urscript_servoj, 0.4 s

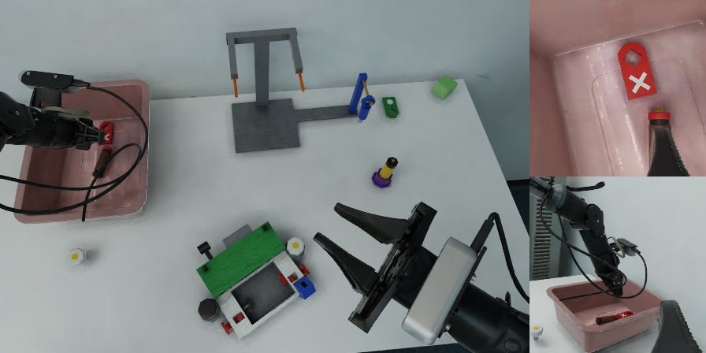R joints 34 50 -20 -29 -33 15, 217 -92 318, 66 75 7, 73 -66 20, 33. L joints 4 119 -93 -15 39 27, 521 288 113, 49 -13 -86, -28 -96 -1, 33. Camera 95 1 703, 45 -5 -89, -12 -99 0
servoj([0.5957, 0.8720, -0.3569, -0.5011, -0.5725, 0.2602]) # right
rq_move(171) # right
servoj([0.0674, 2.0772, -1.6199, -0.2697, 0.6839, 0.4740]) # left
rq_move(170) # left

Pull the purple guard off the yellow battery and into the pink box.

rq_move(174) # right
servoj([-0.0190, 1.9978, -1.5577, -0.3241, 0.6291, 0.4889]) # left
rq_move(169) # left
